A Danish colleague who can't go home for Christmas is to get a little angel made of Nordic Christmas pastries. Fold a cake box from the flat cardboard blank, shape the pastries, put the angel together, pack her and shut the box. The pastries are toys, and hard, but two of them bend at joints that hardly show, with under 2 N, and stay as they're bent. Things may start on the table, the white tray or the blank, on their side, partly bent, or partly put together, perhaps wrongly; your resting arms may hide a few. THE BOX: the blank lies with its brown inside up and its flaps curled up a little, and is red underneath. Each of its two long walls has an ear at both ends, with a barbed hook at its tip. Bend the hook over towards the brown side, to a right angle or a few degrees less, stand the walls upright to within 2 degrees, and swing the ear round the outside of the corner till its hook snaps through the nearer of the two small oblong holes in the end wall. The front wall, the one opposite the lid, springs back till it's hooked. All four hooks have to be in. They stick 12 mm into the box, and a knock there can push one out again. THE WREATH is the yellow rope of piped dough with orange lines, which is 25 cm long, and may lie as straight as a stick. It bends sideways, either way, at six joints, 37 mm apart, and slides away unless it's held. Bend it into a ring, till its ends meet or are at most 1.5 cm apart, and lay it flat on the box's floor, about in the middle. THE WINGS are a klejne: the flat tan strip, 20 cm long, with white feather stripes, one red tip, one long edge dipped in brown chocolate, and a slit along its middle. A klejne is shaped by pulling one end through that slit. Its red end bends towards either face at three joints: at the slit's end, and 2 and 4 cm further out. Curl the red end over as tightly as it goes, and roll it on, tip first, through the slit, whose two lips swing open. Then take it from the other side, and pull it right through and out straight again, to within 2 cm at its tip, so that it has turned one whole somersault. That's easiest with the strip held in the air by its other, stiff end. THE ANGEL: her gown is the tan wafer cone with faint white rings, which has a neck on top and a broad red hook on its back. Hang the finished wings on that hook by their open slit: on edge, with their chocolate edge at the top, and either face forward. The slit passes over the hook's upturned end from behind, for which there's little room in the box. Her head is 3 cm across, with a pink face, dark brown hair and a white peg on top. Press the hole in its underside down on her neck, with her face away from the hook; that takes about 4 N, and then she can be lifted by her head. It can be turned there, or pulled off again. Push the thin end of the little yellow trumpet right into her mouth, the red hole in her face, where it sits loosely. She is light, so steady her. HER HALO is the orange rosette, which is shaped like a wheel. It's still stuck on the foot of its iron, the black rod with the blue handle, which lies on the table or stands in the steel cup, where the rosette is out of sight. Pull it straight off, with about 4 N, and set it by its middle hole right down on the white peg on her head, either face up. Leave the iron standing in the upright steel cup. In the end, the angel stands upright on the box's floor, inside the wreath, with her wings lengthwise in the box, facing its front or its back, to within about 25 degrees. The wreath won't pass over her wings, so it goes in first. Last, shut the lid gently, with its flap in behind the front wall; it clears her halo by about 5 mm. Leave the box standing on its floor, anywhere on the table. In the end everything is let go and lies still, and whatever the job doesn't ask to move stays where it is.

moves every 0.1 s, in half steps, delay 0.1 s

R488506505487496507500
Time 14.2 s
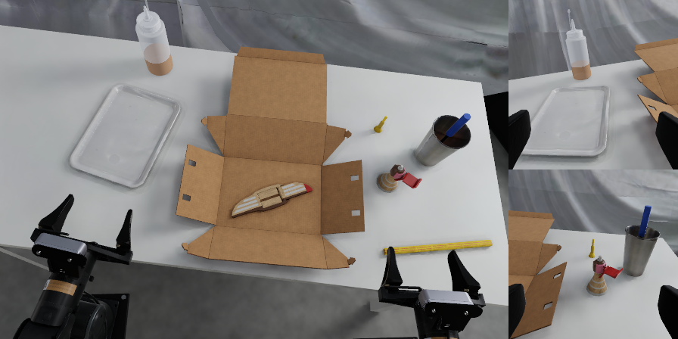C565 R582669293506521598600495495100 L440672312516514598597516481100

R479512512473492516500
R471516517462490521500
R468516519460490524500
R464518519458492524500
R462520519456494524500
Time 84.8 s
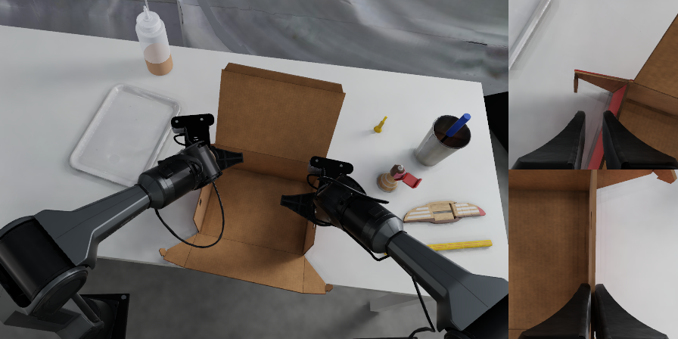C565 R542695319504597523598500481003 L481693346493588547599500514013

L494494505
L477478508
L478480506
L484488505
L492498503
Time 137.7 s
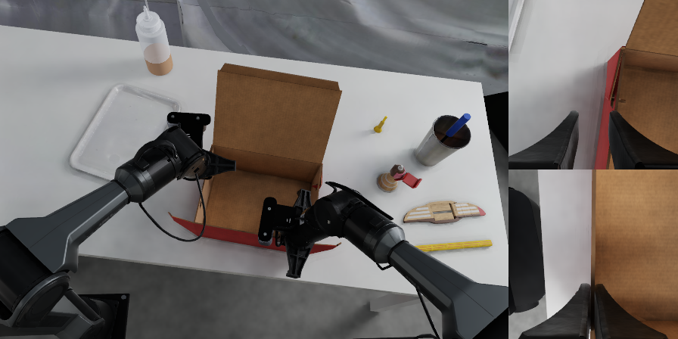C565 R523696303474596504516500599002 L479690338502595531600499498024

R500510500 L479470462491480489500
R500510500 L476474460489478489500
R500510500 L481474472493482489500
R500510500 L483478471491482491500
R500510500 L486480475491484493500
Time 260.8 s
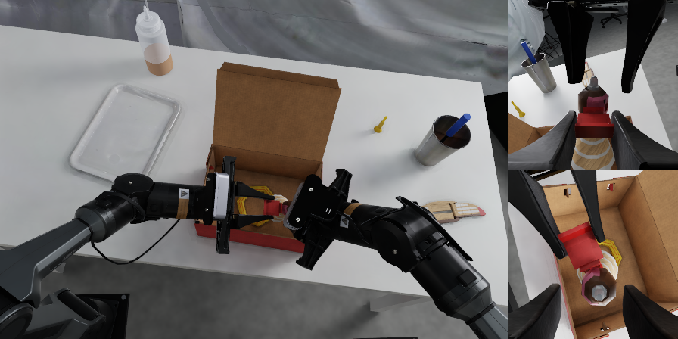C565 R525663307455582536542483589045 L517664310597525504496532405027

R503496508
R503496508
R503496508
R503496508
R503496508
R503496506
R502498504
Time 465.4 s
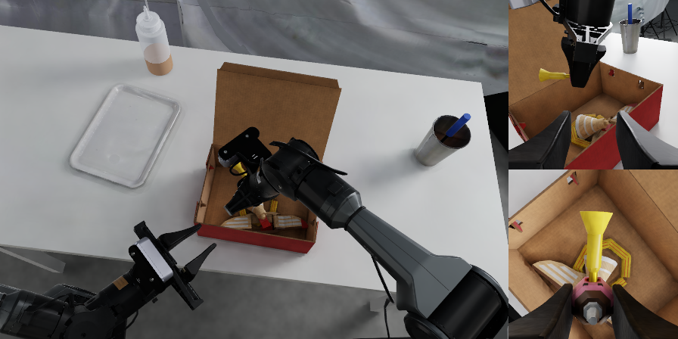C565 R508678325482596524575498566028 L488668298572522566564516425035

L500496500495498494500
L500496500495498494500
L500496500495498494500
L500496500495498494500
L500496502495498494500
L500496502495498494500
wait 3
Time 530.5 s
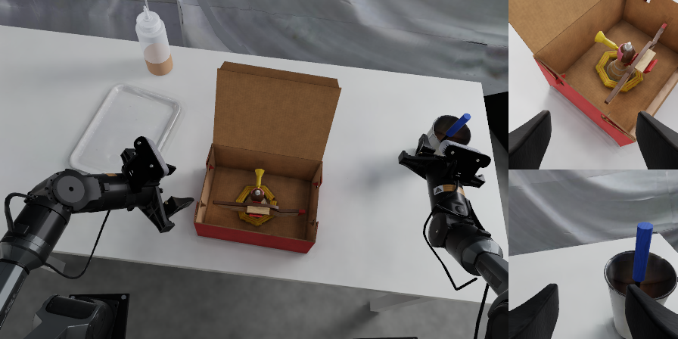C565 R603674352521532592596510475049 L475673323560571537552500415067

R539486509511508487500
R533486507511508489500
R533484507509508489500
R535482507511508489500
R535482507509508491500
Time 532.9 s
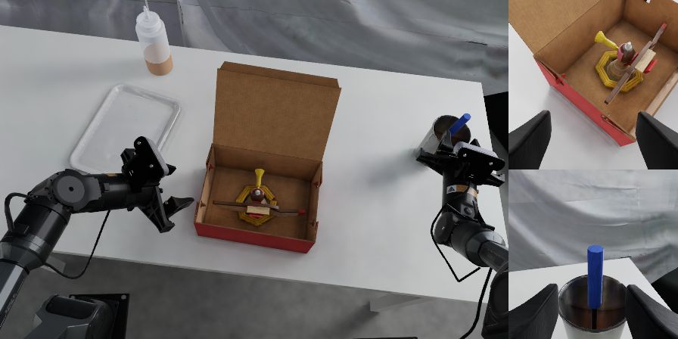C565 R615673354531520593595501468049 L475673323560571537552500415067

R506490503
R506490501
R506490501
R506492501
R506492501
R506490501
R506490501
R506492501
R506490501
R506490501
R506490501
R506492501
R506492501
R506492501
R504492502
R504492502
R504494500
R504494500
R504494502
R510496519
R517498535
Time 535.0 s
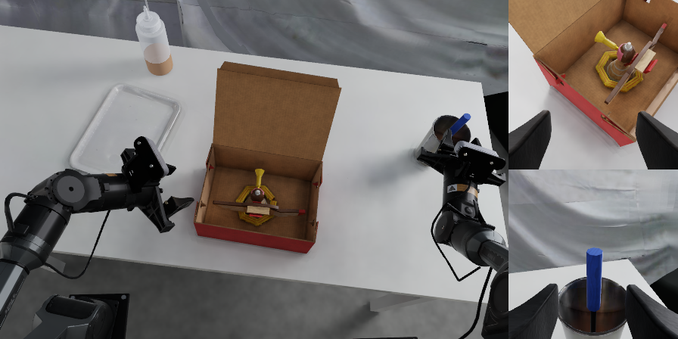C565 R615672355531520593595501468049 L475673323560571537552500415067

R517500535
R515506531
R514506527
R514506525
R512504519
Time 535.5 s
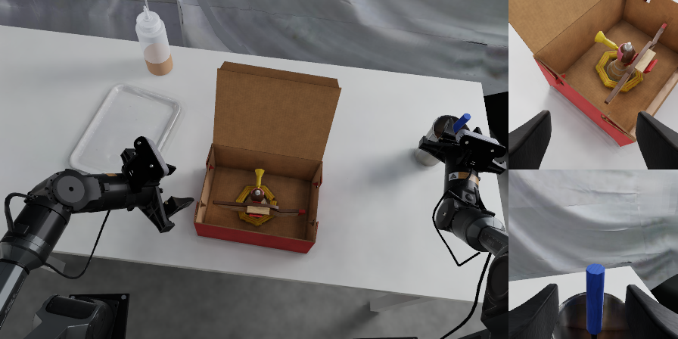C565 R617672361531518593595501468049 L475673323560571537552500415067

R511506515
R511506515
R512504517
R514504517
R511504515
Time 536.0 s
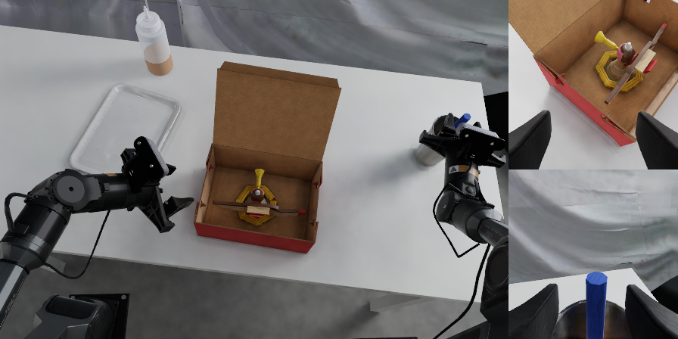C565 R618673365531519593595501468049 L475673323560571537552500415067

R511504509
R508504503
R506502501
R508502499
R506502499
R506502499
R508502499
R506502499
R506502499
R506502499
R506502499
R506502499
R506500499
R506500499
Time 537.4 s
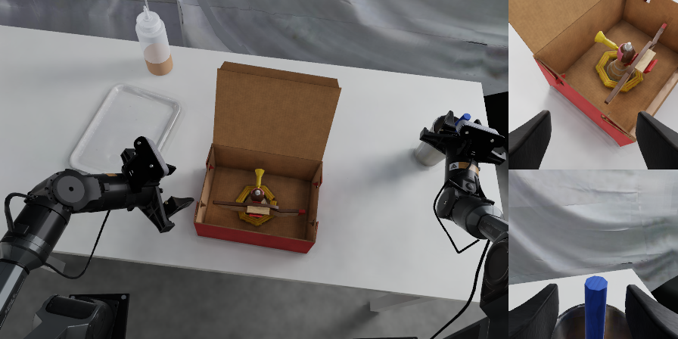C565 R619673366531519593595501468049 L475673323560571537552500415067

hold
hold
hold
hold
R500500500502500500460 L516496497503488492500
R500500500502500500460 L532490495509474485500
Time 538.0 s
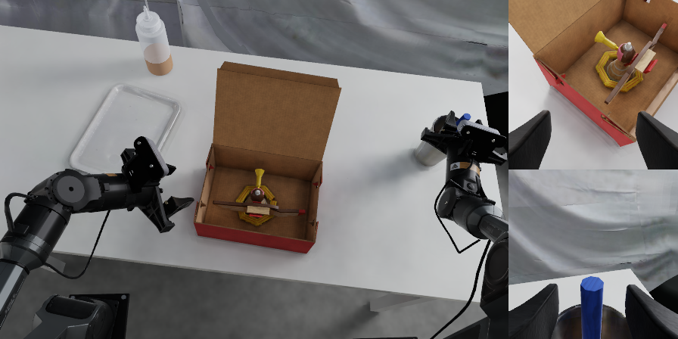C565 R620673366532519593595501467042 L475673322560571537553500415067

R500498500502500500464 L542486494510464475500
R500496500502500500484 L544482496509460467500
R500496500502500500485 L540482498507462463500
R500496500502500500485 L540482498505466461500
R500496500502500500485 L538480499502470460500
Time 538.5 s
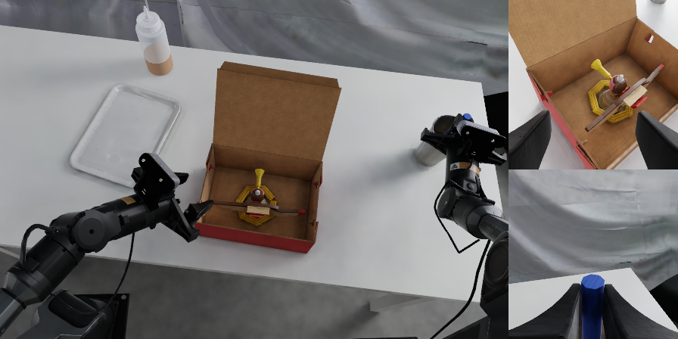C565 R620674366532519593595501467015 L484672320562558553569492428067

L538478497502472456500
L538478497500476454500
L538476497500478452500
R500466500 L536476497496480450500
R500438500 L538480495496484452500
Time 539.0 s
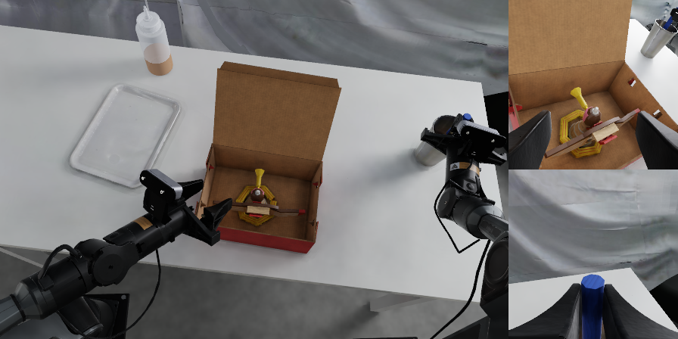C565 R620674366532519593595501467015 L492669318566540564575468442067

R500438500 L528486496497490468500
R498424498 L528486496499492468500
R498418498 L530486495497492464500
R498432498 L526490496495494468500
R496426498 L528486494497496466500
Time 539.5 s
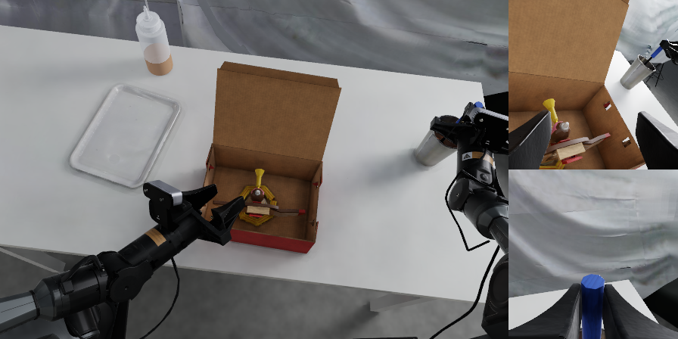C565 R620662367532519593595501467015 L498667317569526568569447451067

R496420496 L531484491497496464500
R494434497 L527486492500498472500
R494426497 L529484491499498468500
R494420497 L531486489497500464500
R494432497 L527488490497500470500
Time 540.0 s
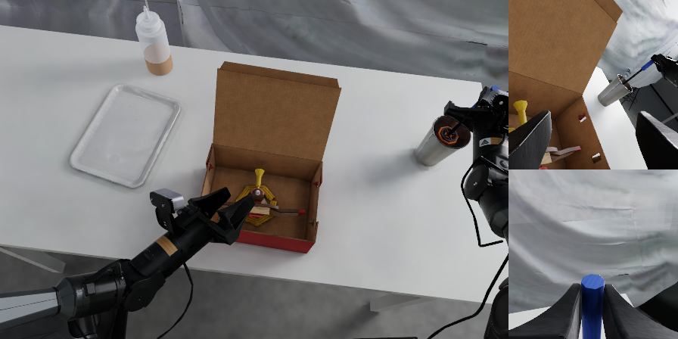C565 R620650367532519593594501467015 L502665316570514570557431456067

R475436492501496508490 L525486488499502470500
R457444488500494518490 L525486488502504472500
R434456480497492532490 L519488490502504478500
R418464477496490543490 L513490491503504488500
R409478474494488547490 L509494491504504496500
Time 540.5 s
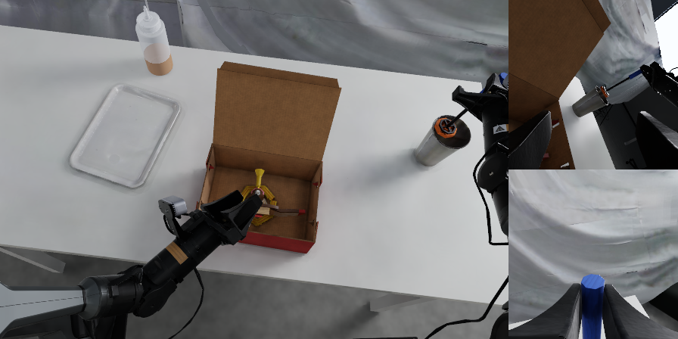C565 R615639365529523593594511468015 L506663315571502570543419460067

R407486472492488549490 L509498493
R407492472488488549490 L507498493
R407496472486488549490 L507498493
R411502472482490548490 L507496493506502501500
R413506472482490544490 L508496495506502501500
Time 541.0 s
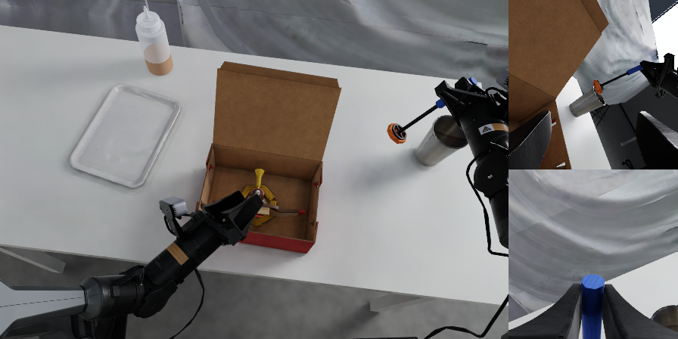C565 R598639360512537592587540473015 L507663314571502570542418460067

R415512471480490544490 L506496495506502501500
R415514471478488544490 L506498497
R415518469476488544490 L506496497
R415522469474488544490 L504496498
R417526469472490543490 L504496496
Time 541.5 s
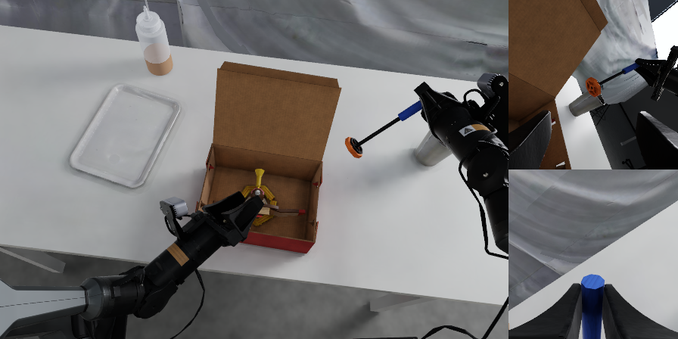C565 R583644356494552585574559469015 L507663314571502570542419459067

R419528471470490543490 L506496495
R419534471467490541490 L506496497
R421542473465490539490 L504496498
R421550473461490536490 L504496498
R423550475459490536490 L504496498
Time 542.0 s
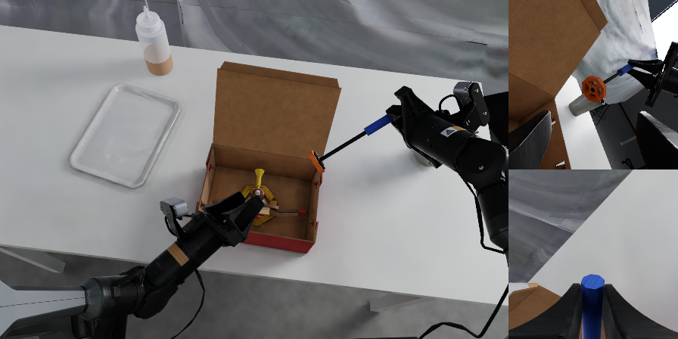C565 R569650351475564573558570459015 L507663314572502570541419459067

R425550472457490534490 L504496498
R427552472457490534490 L504496498
R446536479470492523490 L504498498
R450532480472492521490 L504498498
R454530480474494518490 L504500496
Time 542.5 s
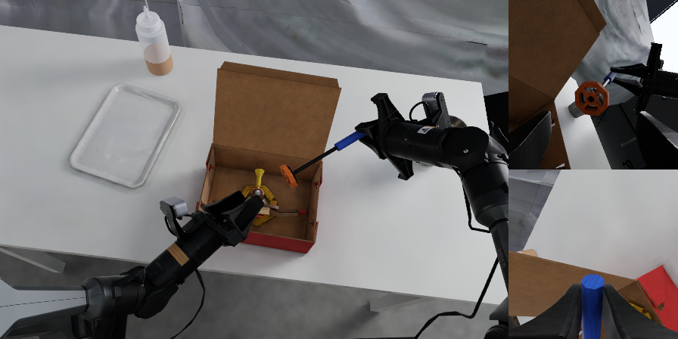C565 R558660347459573554546568444015 L507663314571501570542419458067

R454530480472494519490 L504500496
R464522481479494514490 L504500496
R468518483481494512490 L504500498
R471516485483494512490
R469516485483494512490
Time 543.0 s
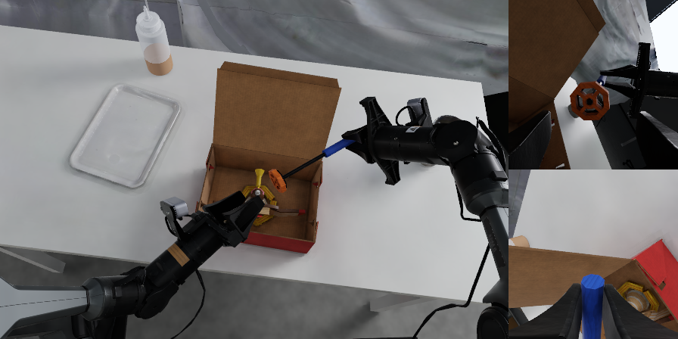C565 R553665346452576544542564436015 L507663314571500570542419458067

R471514485483494510490
R473512486485494509490
R473512486485496509490
R475512484485496509490
R476508484487496507490
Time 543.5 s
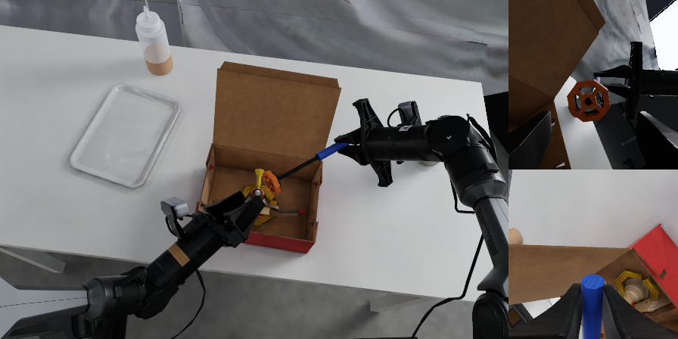C565 R550668345448577537540561431015 L507663314572500570542420458067

R481504488491496507490
R483500489494496505490
R485500489496496504490
R487500489496496504490
R487500489496496502490
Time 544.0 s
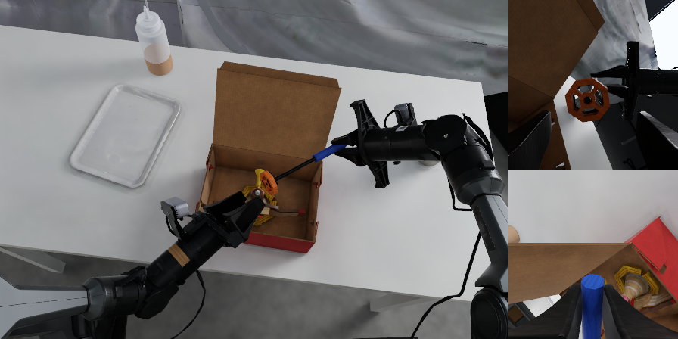C565 R549669344446577535538559429015 L507663314572500570542420457067

R487500489496496502490
R489500489496496502490
R489500489496496502490
R489500489496496502490
R489500489496496502490
R489500489496496502490
R489500491496496502490
R491500493
R496500496
hold
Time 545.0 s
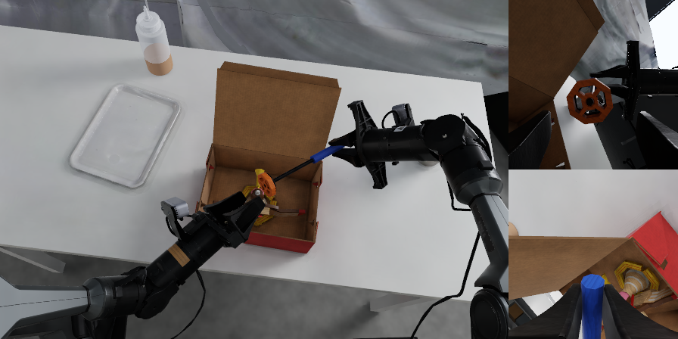C565 R548669344445576534539559429015 L507663314572500570542420457067

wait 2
L507502509487500489500
L516504517474500480500
L522504524472500476500
L522506526476500482500
L518508522483500489500
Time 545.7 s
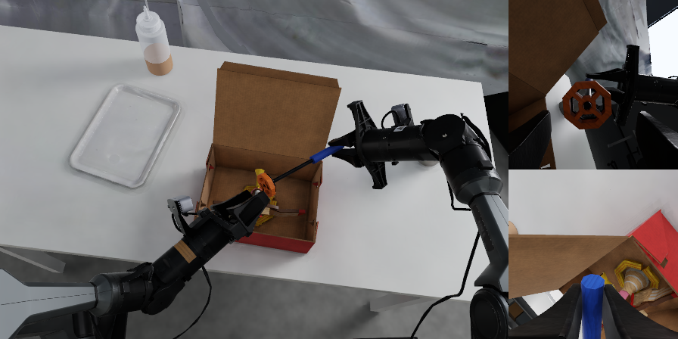C565 R547669344445576533539559429015 L511663316572500569532412466067

L514508519488500495500
L512508517492500499500
L512508517
L512506517
L512506517
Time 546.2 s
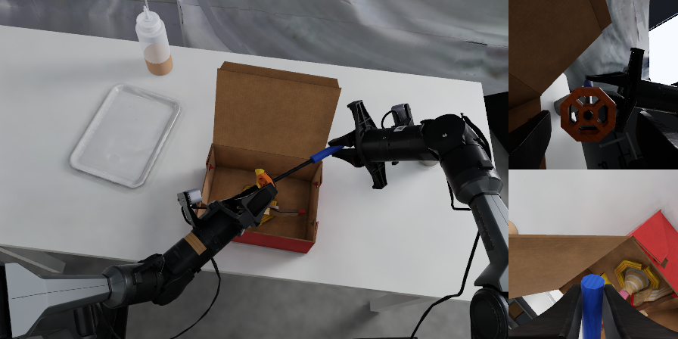C565 R547669344445576533539559429015 L514663319572500569530410469067

L507506515
L501508510
L499508506
L497508506
L497508506
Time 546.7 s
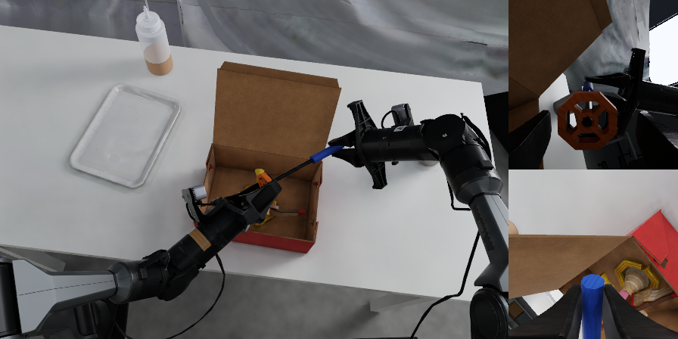C565 R547669344445576533539559429015 L515663320573501569530410469067

L497506506
L496506504
L496506504
L496506504
L496506504
L496506504
L496506504
L498502504
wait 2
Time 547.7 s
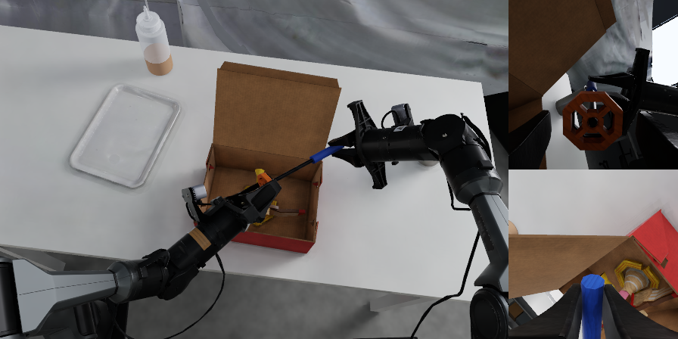C565 R547669344445576533539559429015 L515664320572502569531410470067

hold
L498500502500500498492
L498500502500500498492
L498500502500500498485
L500500500500500500485
L500500500502500500485
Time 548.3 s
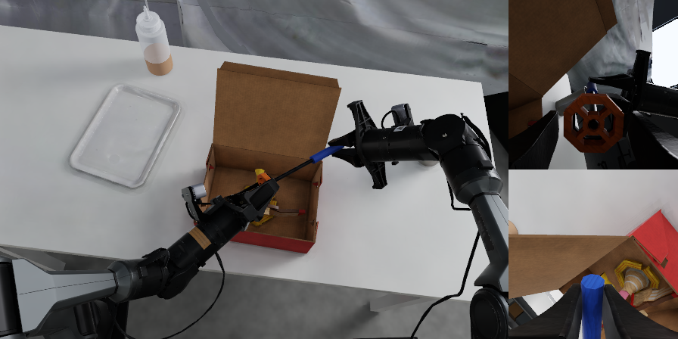C565 R547669344445576533539559429015 L515664321572502569530409471051

L500500498502500500485
L500500498502500500485
L500500498502500500485
L500500500502500500492
L500500500502500500492
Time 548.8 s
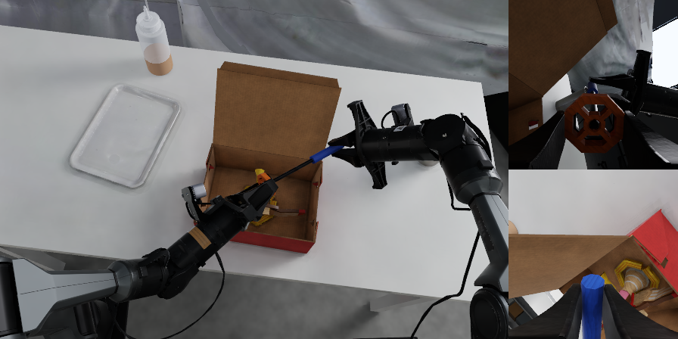C565 R547669344445576533539559429015 L515664321572502569530409471043

L495498494502500500492
L489498493
L485498489
L479498488
L475498486
R504500500 L475498484
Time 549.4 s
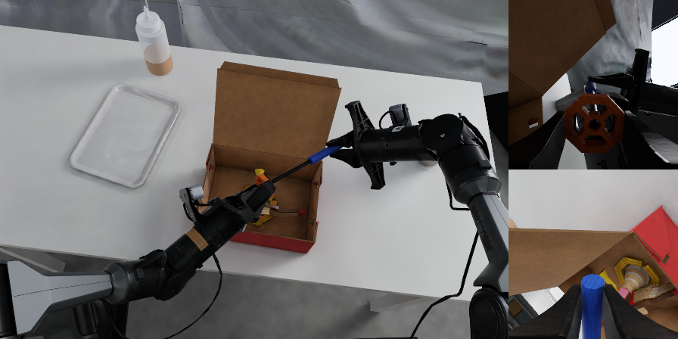C565 R546669343444576532539559429015 L514663320573502569530409471043

R508502503 L475500488
R510502505 L473502490
R515502509 L473504490
R517502509504504496490 L471504491
R515502509504504496490 L471504491
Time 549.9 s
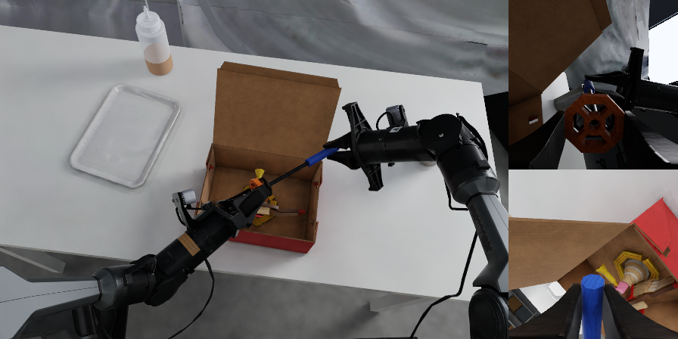C565 R545669342443576531539558429015 L511663318573501569530409470043

R508502505 L481500490
R504500504 L489500491
R504500504 L493500495
R504500504 L495500494
R504500504 L495500494
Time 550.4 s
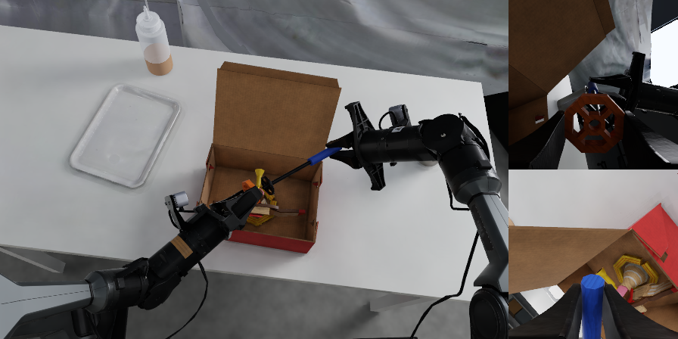C565 R546669343444576531539558429015 L508663317572502569530409471043

R504500504 L495500494
R504500504 L496500496
L496500496
L496498496
L496496496
L496496498
L498498498
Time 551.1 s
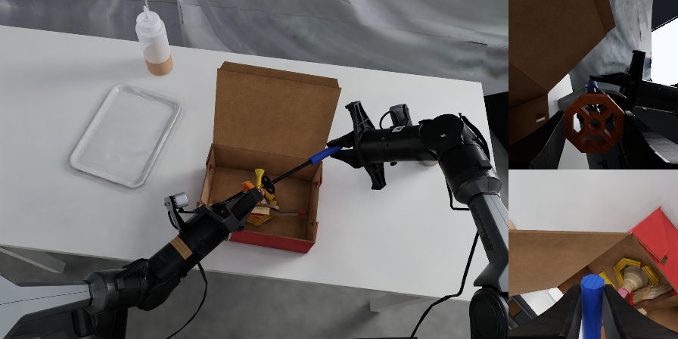C565 R547669343444577532539559429015 L508663317572502569530409471043

hold
hold
hold
hold
hold
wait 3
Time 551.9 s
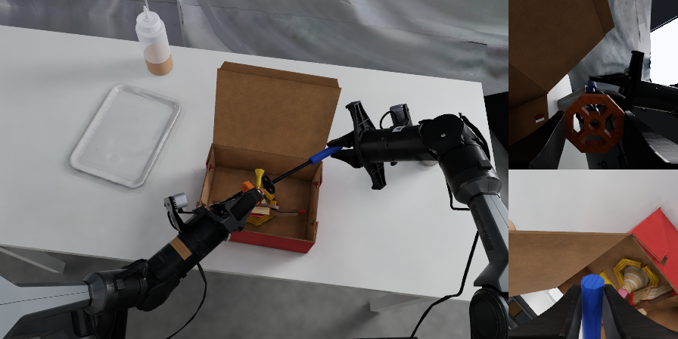C565 R547669343444577532539559429015 L508663316572501569530409471043

R525490508513502491490 L498508504495504516490
R552480518526506482490 L499516508491508531490
R570470524536506475490 L503526512490512545490
R575466526542506470490 L507528509490516549490
R572466524541504466490 L509528507492518551490
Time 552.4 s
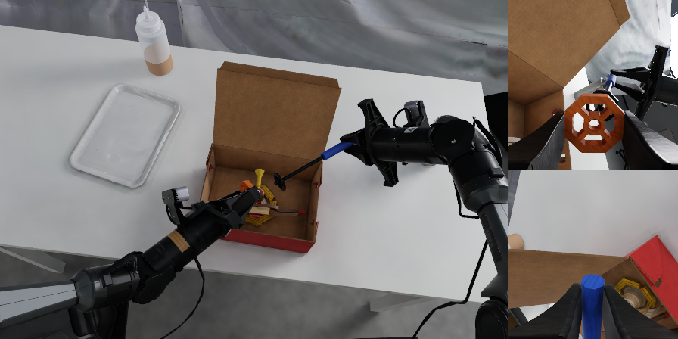C565 R554666346453576544543564436015 L507666318573516566543414473043

R570468524539504464490 L507526507492518551490
R570466524537504465490 L505524508492520551490
R572466524537504463490 L503524506492520551490
R572464524537502461490 L501524506492520549490
R572464524536502459490 L499524506494520549490
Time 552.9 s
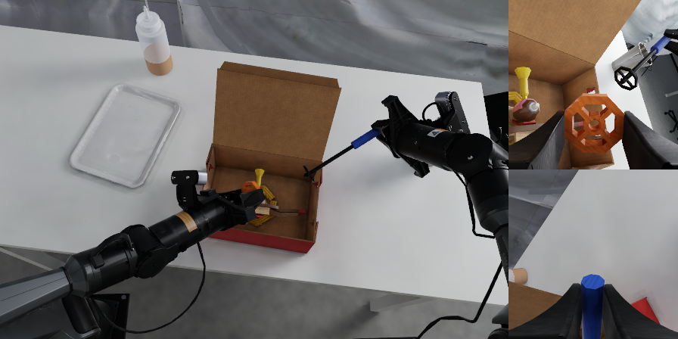C565 R569660351472571564556567451015 L508671319571543555565430471043

R574462524534502457490 L499526508492520551490
R574462524532504457490 L497528508492520551490
R576460523530504455490 L495528510492520551490
R576460523530504455490 L491526511492520551490
R576460523528504453490 L491526509490520551490
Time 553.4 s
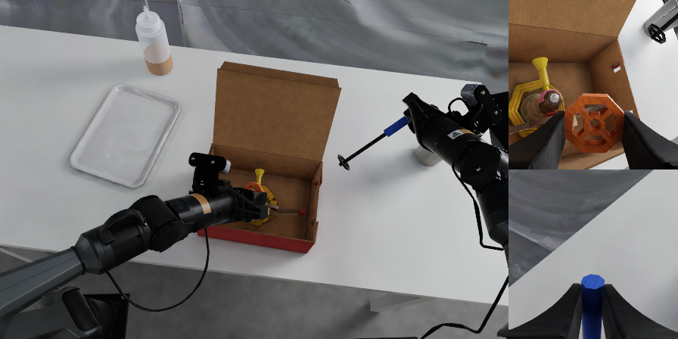C565 R584654355492561579573558463015 L509675320561567543579451463043

R576458523528504451490 L489524509490520551490
R576458521526504452490 L489524509488520549490
R576458523524504450490 L487524509488520549490
R576460523522504450490 L485522509488520549490
R577462525520504450490 L485520509488520549490
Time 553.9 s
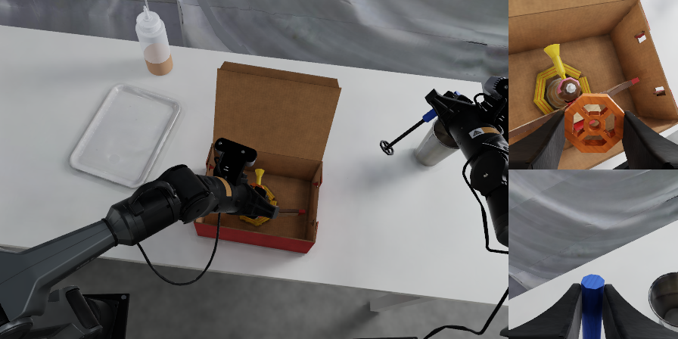C565 R599646360511546588587538469015 L509679321543585529584475452043

R577466527518506450490 L483520508488520549490
R573468526516506452490 L484518505488520547490
R550474522513506463490 L484514503491514535490
R542474518511506467490 L488514501494510527490
R538474519510506473490 L490516503496506518490
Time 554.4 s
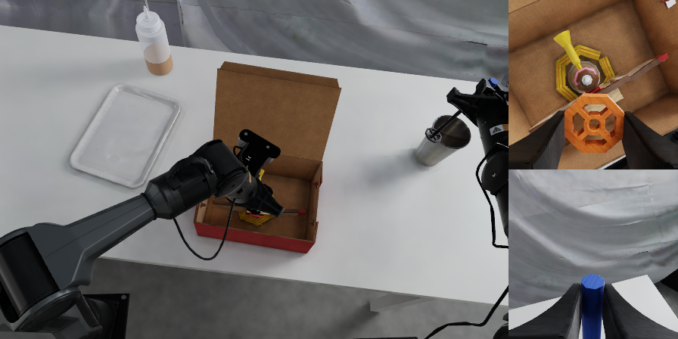C565 R613641363525531592594514470015 L508682322521596519581493442043

R540478517508506475490 L492516505497504514490
R535480515508504479490 L492514505497502512490
R527484512507502483490 L492510503499502510490
R515488509505502490490 L494512503499500508490
R507490507504500496490 L494514505499500508490
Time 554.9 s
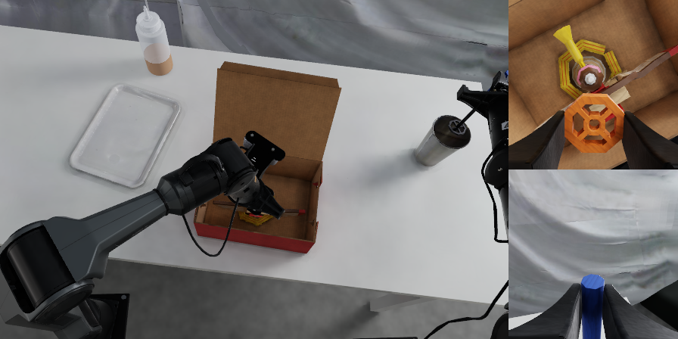C565 R619638365531523592595501468015 L508685322516597517580497440043

R503492506 L496518504499498506490
R503494506 L497518506
R503496506 L499518506
R503496506 L496516504
R501496506 L494512505
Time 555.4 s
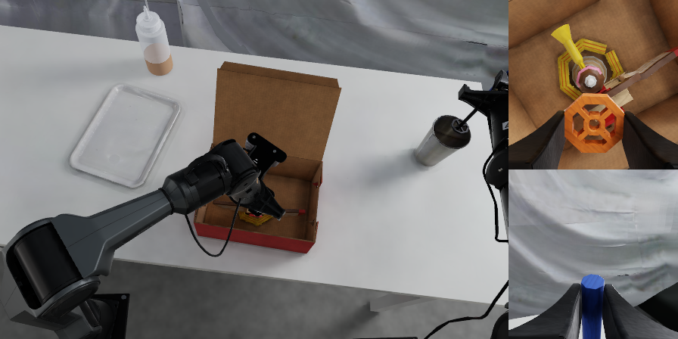C565 R619637365531522592595500468015 L508688323515598516580498440043

R501496506 L494508503
R503496506 L494506503
R503496506 L494506503
R501496506 L494506503
R501496506 L494506503
R503496506 L494504503
R501496506 L496502502
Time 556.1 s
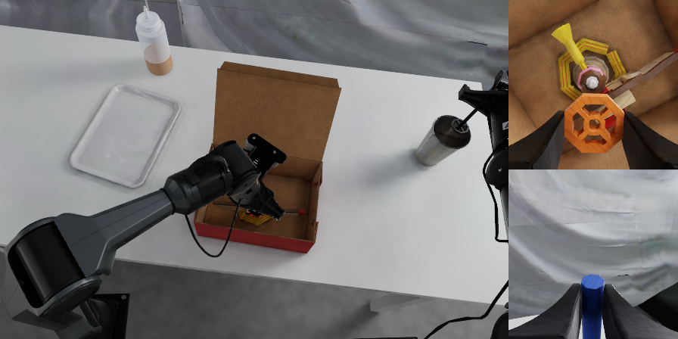C565 R619637365531522592595500468015 L508689323514598517580499439043

R501496506
R501496506
R501496506
R501496506
R501496506
R501496506
R500496504
hold
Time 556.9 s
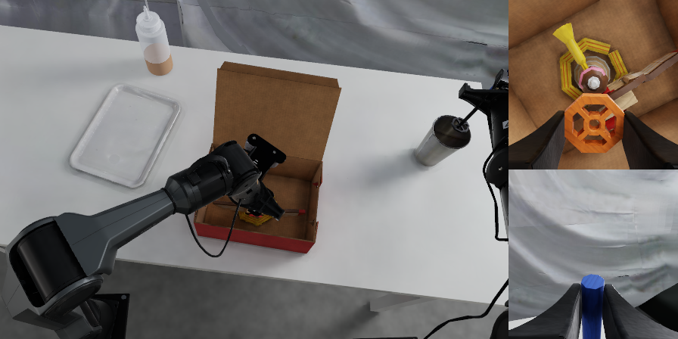C565 R619637366531522592595500468015 L507689323513598517580499440043

hold
hold
hold
R500522502 L507500507
R502546502 L514498517
R500572502 L518498522
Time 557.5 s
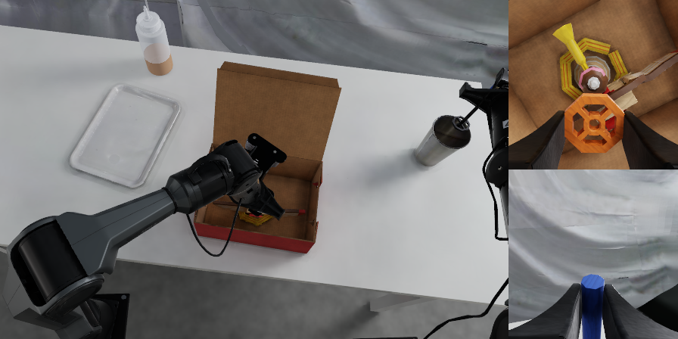C565 R620638366531521593595500468015 L508689324513598516580499440043

R500590500 L518498524498502500490
R500592500 L514500523
R500590500 L512504519
R502582498 L507508511
R502572498 L503510506
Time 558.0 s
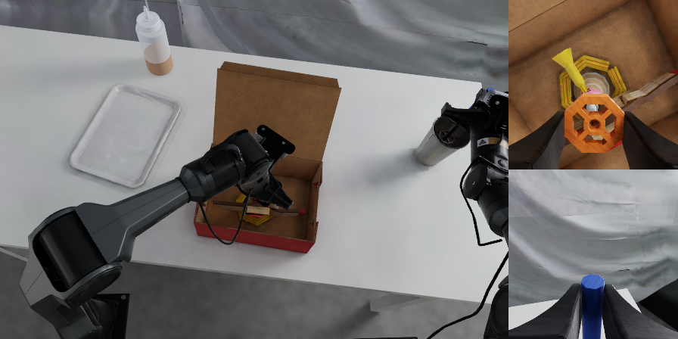C565 R620654367531521592595500468015 L512689328512598516580500440043

R502558496 L500512502
R502536496 L500508502
R500532496 L502508502
R500530496 L502510502
R500532496 L502510502
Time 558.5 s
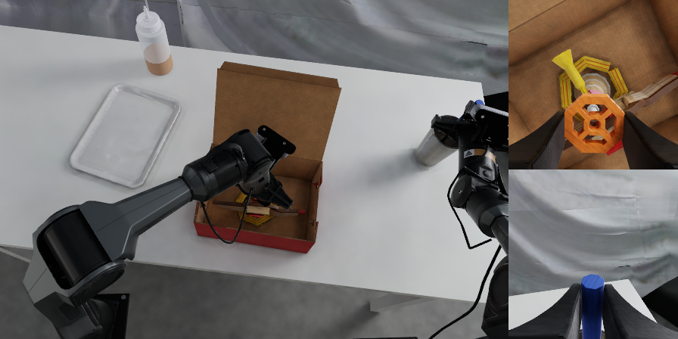C565 R620663367532521593595500468015 L512690328512598516580500440043

R500532496 L502510502
R500528496 L502510502
R500526496 L502510502
R500526496 L502510500
R499526494 L500508500
